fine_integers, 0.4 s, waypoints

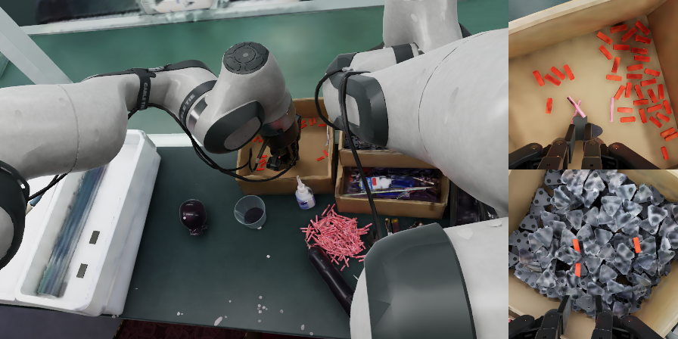R 607 -237 120, 1 0 -100, 47 -88 0, 31. L 626 -1 18, 6 -2 -100, 95 -30 6, 14. Camera 153 -195 866, 45 28 -85, 13 -96 -25
60677,-23720,11956,30445,7663,75,3131,62595,-95,1784,24913,18305,621,1419

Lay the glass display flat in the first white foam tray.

60665,-23721,11953,30453,7652,81,3165,61965,-897,7917,25191,18514,254,0
